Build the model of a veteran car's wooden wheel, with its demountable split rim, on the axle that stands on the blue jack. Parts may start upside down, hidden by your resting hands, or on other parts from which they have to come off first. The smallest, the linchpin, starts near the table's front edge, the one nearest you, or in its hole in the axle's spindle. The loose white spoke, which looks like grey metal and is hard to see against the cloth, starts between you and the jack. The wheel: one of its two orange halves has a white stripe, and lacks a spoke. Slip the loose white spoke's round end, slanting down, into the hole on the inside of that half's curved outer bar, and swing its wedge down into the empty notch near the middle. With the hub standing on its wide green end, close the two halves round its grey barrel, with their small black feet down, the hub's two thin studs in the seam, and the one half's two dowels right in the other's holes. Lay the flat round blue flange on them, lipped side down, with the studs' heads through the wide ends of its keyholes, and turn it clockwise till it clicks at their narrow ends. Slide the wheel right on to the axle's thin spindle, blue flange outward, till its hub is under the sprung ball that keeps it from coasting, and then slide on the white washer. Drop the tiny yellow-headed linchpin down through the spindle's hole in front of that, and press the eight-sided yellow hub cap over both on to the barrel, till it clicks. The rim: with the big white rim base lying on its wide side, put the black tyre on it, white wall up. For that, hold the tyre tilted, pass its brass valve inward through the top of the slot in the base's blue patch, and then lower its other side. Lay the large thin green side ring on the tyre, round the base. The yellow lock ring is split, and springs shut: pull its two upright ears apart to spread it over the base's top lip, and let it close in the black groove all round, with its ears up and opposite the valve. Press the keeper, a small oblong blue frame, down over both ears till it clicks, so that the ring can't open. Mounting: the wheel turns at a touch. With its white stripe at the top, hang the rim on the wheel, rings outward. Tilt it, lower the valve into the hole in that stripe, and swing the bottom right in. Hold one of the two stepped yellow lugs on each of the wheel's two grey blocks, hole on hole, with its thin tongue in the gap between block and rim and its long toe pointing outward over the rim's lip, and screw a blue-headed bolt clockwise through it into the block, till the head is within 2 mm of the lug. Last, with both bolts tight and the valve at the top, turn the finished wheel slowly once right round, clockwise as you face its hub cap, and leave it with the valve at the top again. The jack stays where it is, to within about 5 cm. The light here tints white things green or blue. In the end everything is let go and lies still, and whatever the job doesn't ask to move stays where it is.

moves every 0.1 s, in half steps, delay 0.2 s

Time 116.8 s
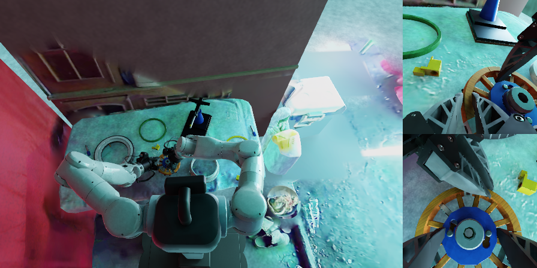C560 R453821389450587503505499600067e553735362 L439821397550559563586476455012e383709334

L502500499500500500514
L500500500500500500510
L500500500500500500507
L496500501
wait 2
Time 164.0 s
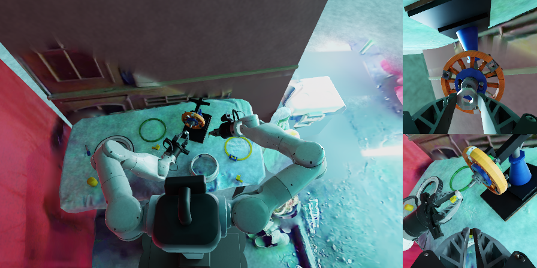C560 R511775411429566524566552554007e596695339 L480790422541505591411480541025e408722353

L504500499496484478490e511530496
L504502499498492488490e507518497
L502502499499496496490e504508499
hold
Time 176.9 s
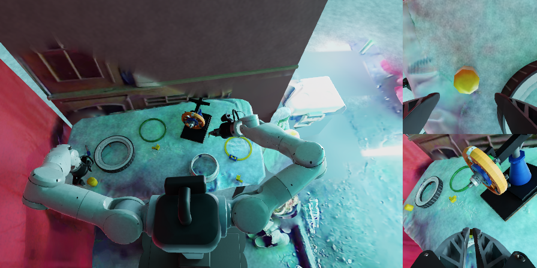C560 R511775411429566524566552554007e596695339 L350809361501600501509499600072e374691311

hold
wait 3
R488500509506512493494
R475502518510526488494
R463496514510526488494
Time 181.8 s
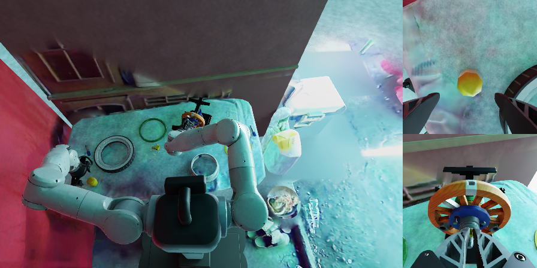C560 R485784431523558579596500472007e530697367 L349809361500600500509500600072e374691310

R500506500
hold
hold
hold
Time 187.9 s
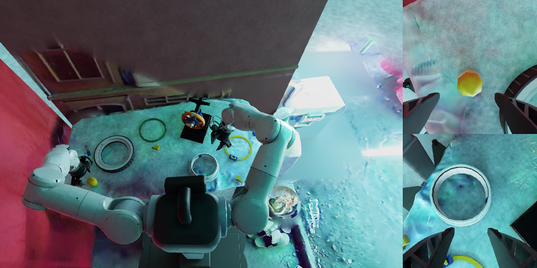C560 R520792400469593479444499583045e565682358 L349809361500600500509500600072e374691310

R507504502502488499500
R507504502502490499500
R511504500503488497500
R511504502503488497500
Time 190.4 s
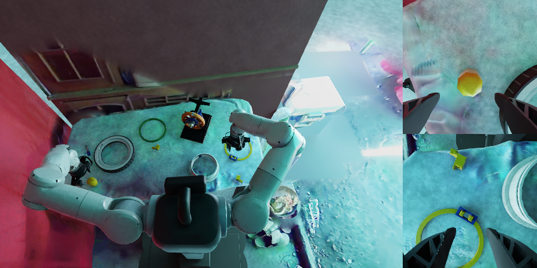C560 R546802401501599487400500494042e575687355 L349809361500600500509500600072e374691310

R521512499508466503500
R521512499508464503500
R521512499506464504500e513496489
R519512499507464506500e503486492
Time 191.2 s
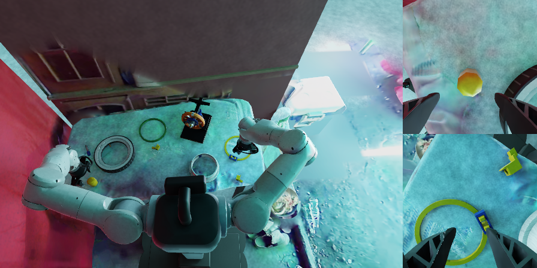C560 R557807401500600500420500439042e586690348 L349809361500600500509500600072e374691310

R525508503507466506500e499488496
R526508505507464506500
R523508504505464507500
R523506504505466507500
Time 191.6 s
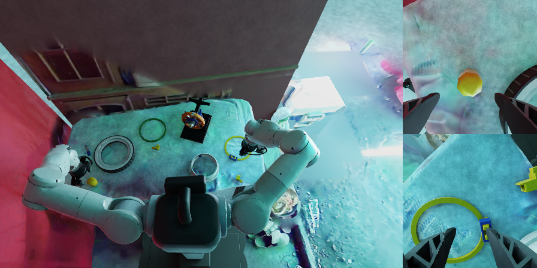C560 R561809401494600504440499420042e587689347 L349809361500600500509500600072e374691310

R521506505505466507500
R521508505505466507500
R519508504503466507500
R519508504501466508500
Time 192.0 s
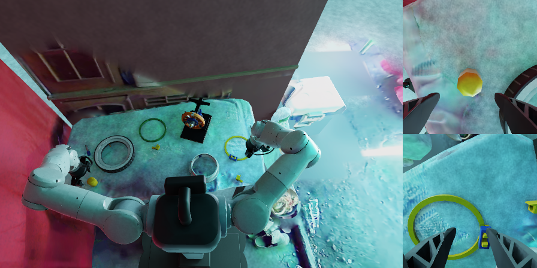C560 R565810402487599505464500407042e587690347 L349809361500600500509500600072e374691310

R519508504501466508500
R517508504502464506500
R514508503500464506500
R512508504499466509500
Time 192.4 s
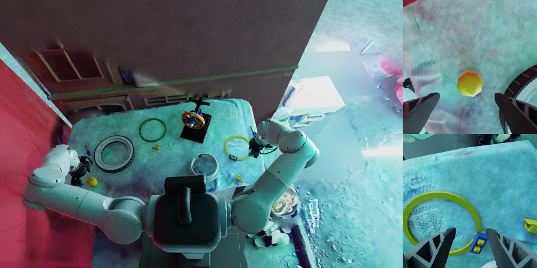C560 R568812403480598502490499401042e587692348 L349809361500600500509500600072e374691310

R508504505501482504500
R506504504501480504500
R504504505499468509500
R507504506498464507500
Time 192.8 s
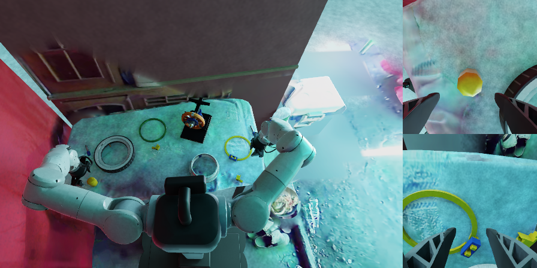C560 R570813403475597497511500401042e585696350 L349809361500600500509500600072e374691310

R507504506498464507500
R502504506497464508500
R505506507497466508500
R502504506500480504500
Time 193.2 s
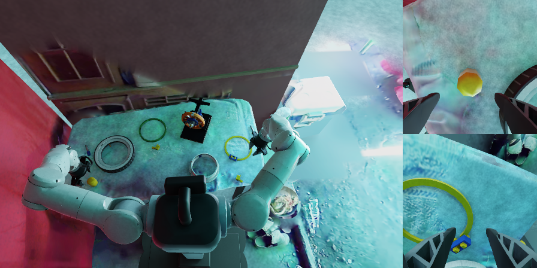C560 R571813403471595488537499407042e583700354 L349809361500600500509500600072e374691310

R501502504
hold
hold
hold
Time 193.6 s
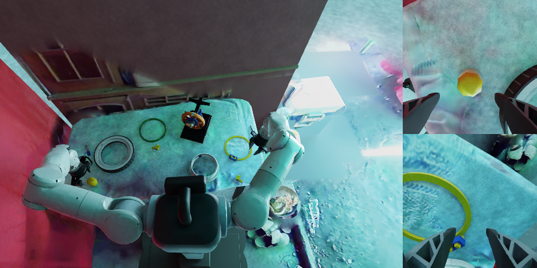C560 R572814404471594483548499412042e580704356 L349809361500600500509500600072e374691310

hold
L498512501500504500487
L498524501500508500487
L498528501498510501492
L499524503498510501500e513502536
L500520504500508500500e515498539
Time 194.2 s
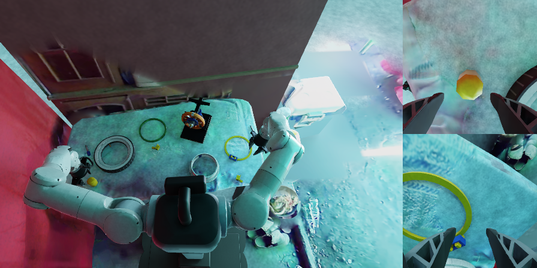C560 R571814404470594483548500412042e580704356 L348812361500600500512500599060e374692312

L497518499500506500500
L499520496498506501500
L499516503500506500500
L500512504e512500525
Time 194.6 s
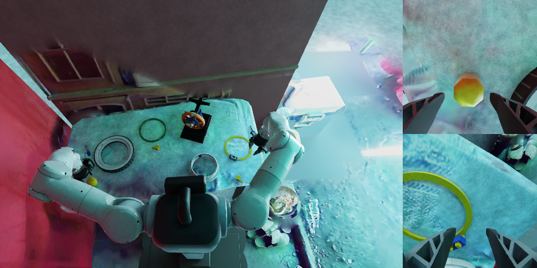C560 R571814404470594484548500412042e580704356 L348816361500600500518500598059e376693318

L498512501e515498529
L499512498
L500512496
L501508502
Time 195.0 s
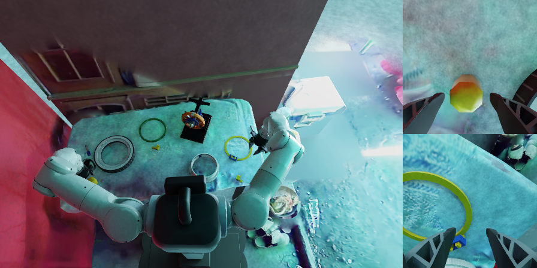C560 R571814404470594484548500412042e580704356 L348819361500600500520500598059e377694322

L501508504
L501508504e510500520
L501508504e512500521
L498506501
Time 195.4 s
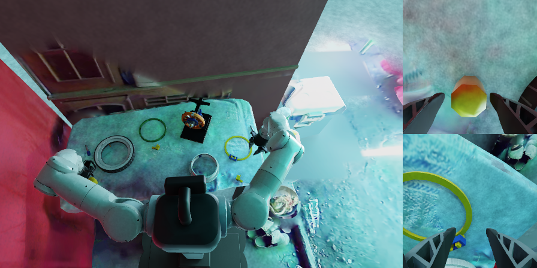C560 R571814404470594484548500412042e580704356 L348821361500600500520500598059e378696323

L499508498
L501504502
L503504503
L503506503
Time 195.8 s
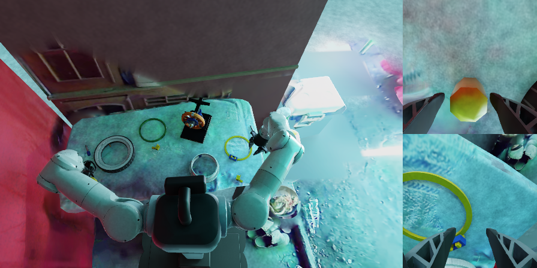C560 R571814404470594484548500412042e580704356 L348823361500600500519500598059e379696326

L501508502
L501508504
L501506504e508502514
L501504504e509500514
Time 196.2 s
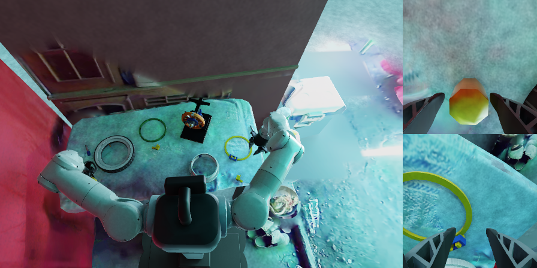C560 R571814404470594484548500412042e580704356 L348824361500600500520500598059e379697326

hold
hold
L503500501500502500470
L503500501500502500470
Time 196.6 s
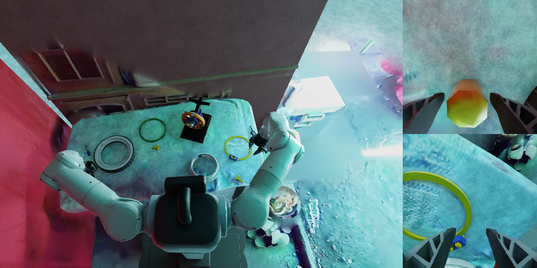C560 R571814404470594484548500412042e580704356 L348825361500600500520500598059e380698328

L502500499500500500482
L500500500500500500487
L500500500500500500487
L500500500500500500487
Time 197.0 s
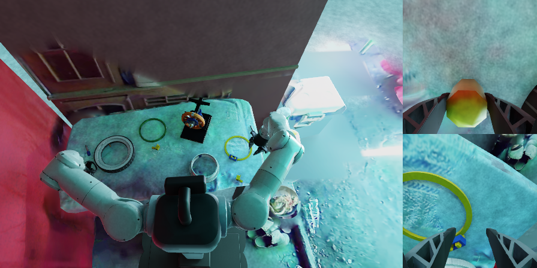C560 R571814404470594484548500412042e580704356 L348825361500600500520500598043e380698328

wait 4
L500470500
L500440500
L501458504
L502490499
L500502496
hold
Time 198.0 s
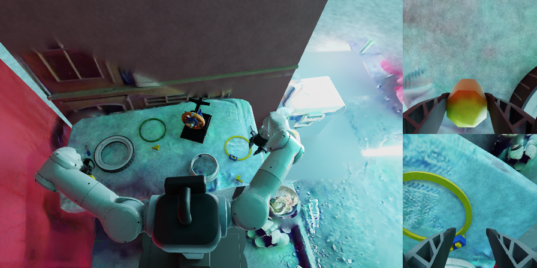C560 R571814404470594484548500412042e580704356 L348817362500600500520500598043e380692325

L486494509506500504490e499496496
L454472543523502510490e496486484
L421442579541504519490e491476471
L403414594552506523490e490472461
L408402590555508522490e489472459
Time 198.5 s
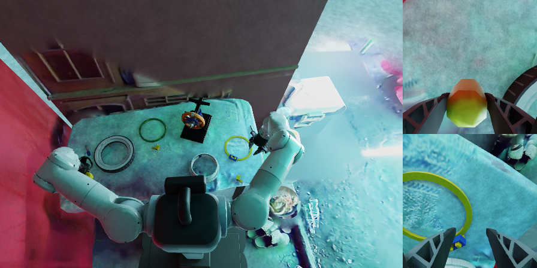C560 R571814404470594484548500412042e580704356 L342813368495599512522489597043e379690323

L426410571548510518490e490478463
L455440540528506513490e495488474
L482474515510502505490e498494490
L497494503
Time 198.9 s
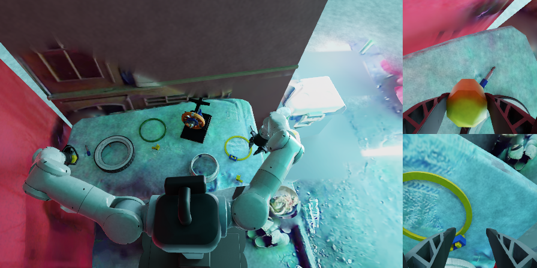C560 R571814404470594484548500412042e580704356 L325796385483587546532461586043e378685316

hold
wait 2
L510502509502500499490e501500502
L535506531509504495490e504502509
L576514561514510486490e507508523
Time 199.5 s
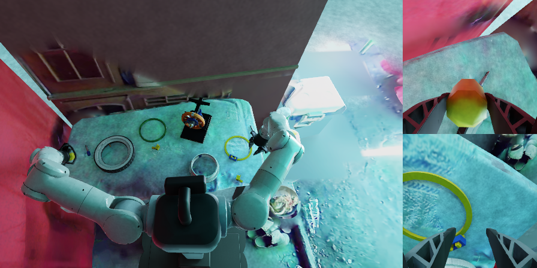C560 R571814404470594484548500412042e580704356 L324794386483586548533459585043e377685315

L618520586520516480490e511512534
L658524601525518471490e514518544
L692528601527518464490e518524549
L724528595529520457490e521534554
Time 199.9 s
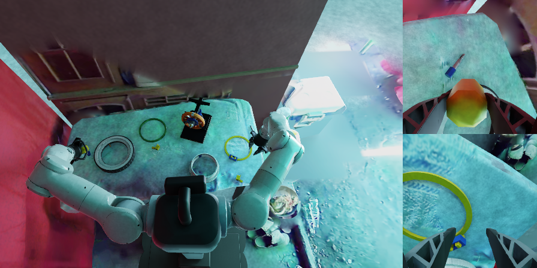C560 R571814404470594484548500412042e580704356 L343796400497580560534444576043e379687321

L749526581528518451490e524544557
L763520561526514445490e528552556
L767510538525508437490e529562555
L758500514521502432490e532572550
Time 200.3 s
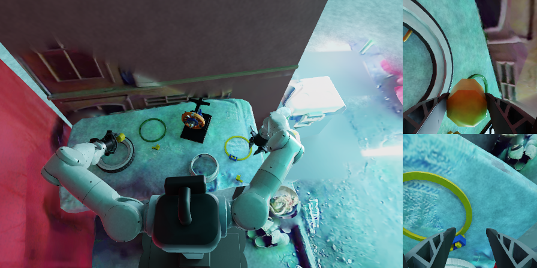C560 R571814404470594484548500412042e580704356 L391800420529560575519420557043e384695332

L738490491517496432490e533578543
L714480477513490433490e534580534
L683476465505484434490e535584525
L650474460500478438490e534582517
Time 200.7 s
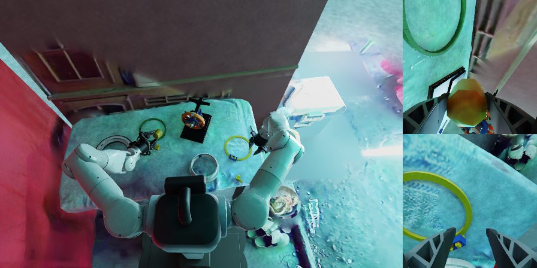C560 R571814404470594484548500412042e580704356 L442798424550526583476412541043e390710342

L617474458498476443490e533578509
L589478458494476449490e530572501
L563484463493476458490e526562496
L546486468492478467490e522552496
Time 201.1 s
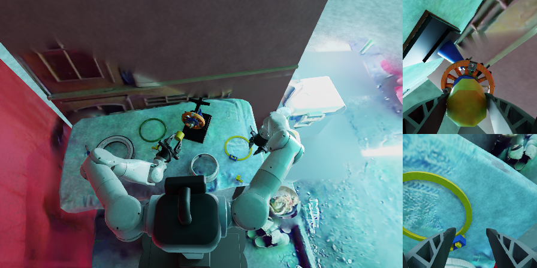C560 R571814404470594484548500412042e580704356 L469792417543505590439428533043e397724345

L529492476492484478490e515536494
L516496485495492487490e509520496
L506500493498496494490e504508499
hold
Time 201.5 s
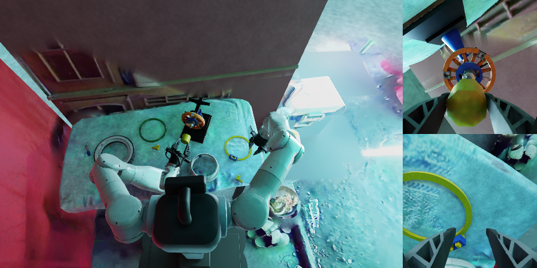C560 R571814404470594484548500412042e580704356 L479789411528501596418448525043e401735344

hold
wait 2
L508500521e508500505
L517500558e522502513
L517496566e523500515
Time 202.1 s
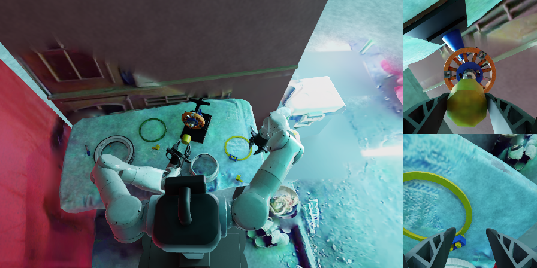C560 R571814404470594484548500412042e580704356 L479789411527501596417450524043e402736344

L506494538e512498508
L500498511
hold
hold
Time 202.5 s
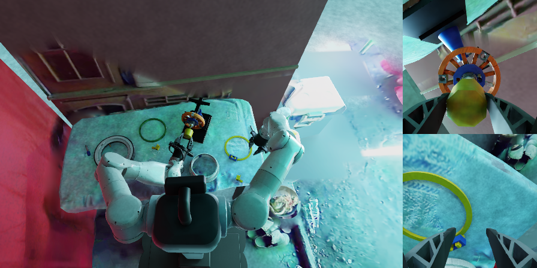C560 R571814404470594484548500412042e580704356 L482789420527501596417450524043e405736346

hold
L501500504
L501500508
L501498508502502499490
L501498508
L501498508
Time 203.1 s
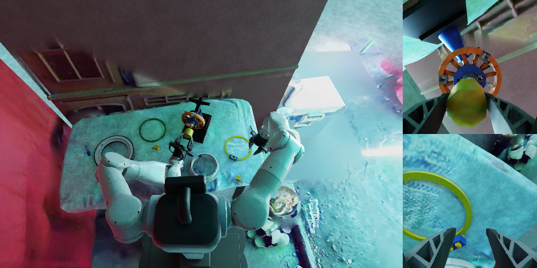C560 R571814404470594484548500412042e580704356 L482789421527501596417450524043e406736347

L501500508
L501498508e498508494
L501498508502502499490e497508493
L497504508
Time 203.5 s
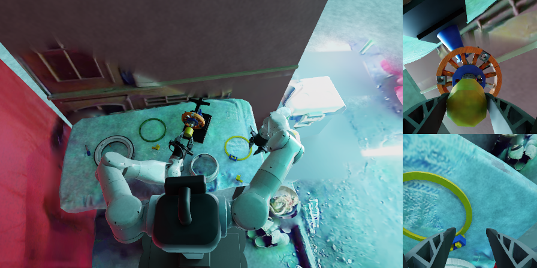C560 R571814404470594484548500412042e580704356 L482789422528500596417450524043e406736347

L496504506
L500502504
L502502506
L502500506
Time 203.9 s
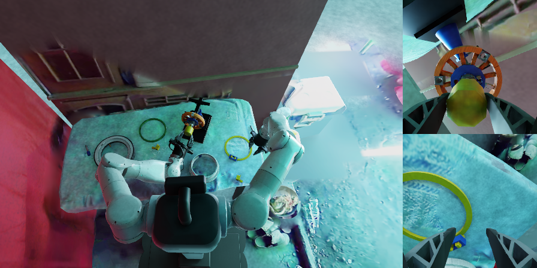C560 R571814404470594484548500412042e580704356 L482789424529499596417450525043e406737346

L502500506
L502502506
L503500507
L503500507
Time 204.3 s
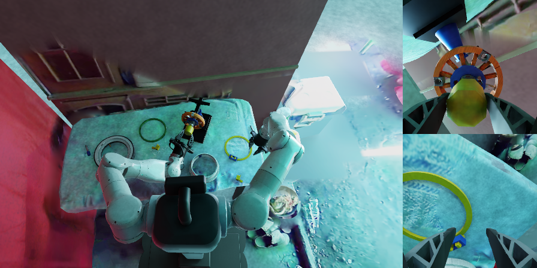C560 R571814404470594484548500412042e580704356 L482789425529499596417450525043e406737346

L503500507
L503500507
L502500506
L502500506
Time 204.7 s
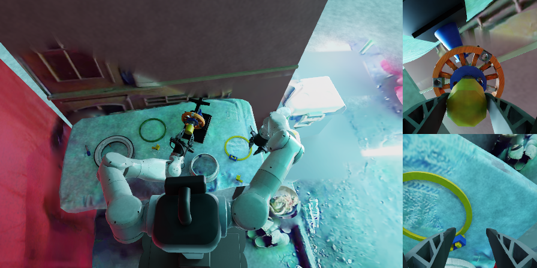C560 R571814404470594484548500412042e580704356 L483789426529499596417450525043e407737347

L501500508
L501500508
L503500507
L502500506
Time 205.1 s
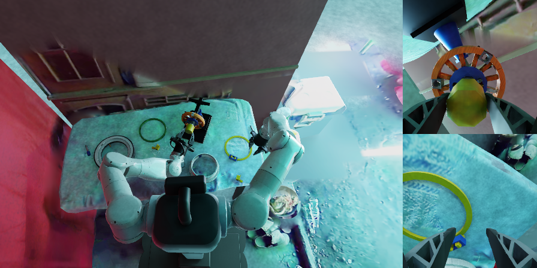C560 R571814404470594484548500412042e580704356 L483789428529499596417450525043e407737347

L502500506
L502500506
L503500507
L503500507
